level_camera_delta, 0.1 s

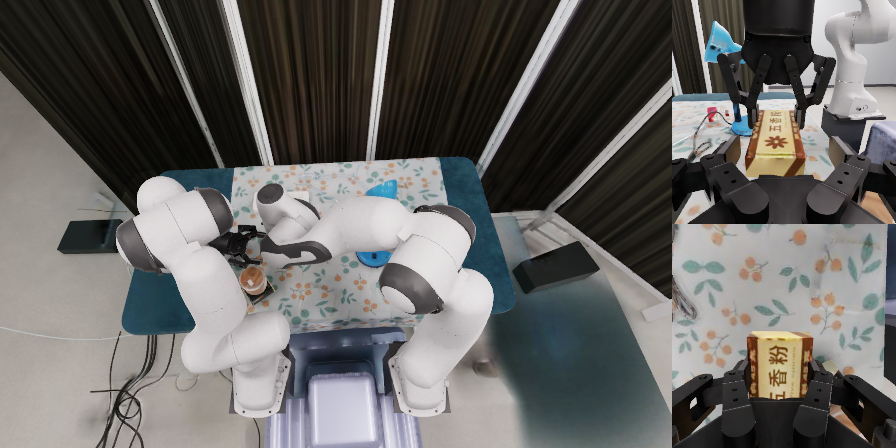R -165 1064 524, 1 100 2, -6 2 -100, 48. L -243 1055 521, 98 15 -10, -10 -1 -99, 85. Camera 1229, 0 86 50, 100 0 0

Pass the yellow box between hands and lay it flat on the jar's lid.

R498489491498503501482 L517501499501498503501
